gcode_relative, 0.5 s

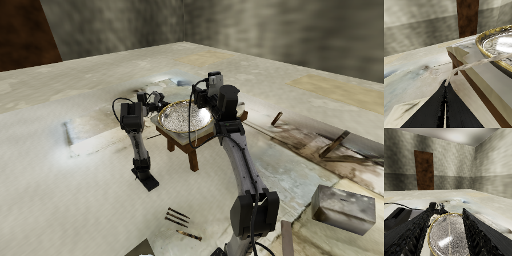R 207 92 564, 26 94 22, 96 -27 1, 59. L 339 511 279, 97 -24 -8, -25 -95 -21, 2. Camera -287 -409 847, 55 62 -56, 74 -67 0

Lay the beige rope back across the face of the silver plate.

T1 G91 G1 X0.0 Y0.0 Z0.0 A0.0 B0.0 C0.0 S60.5
T2 G91 G1 X0.4 Y0.0 Z0.8 A0.0 B-0.2 C-0.2 S50.2
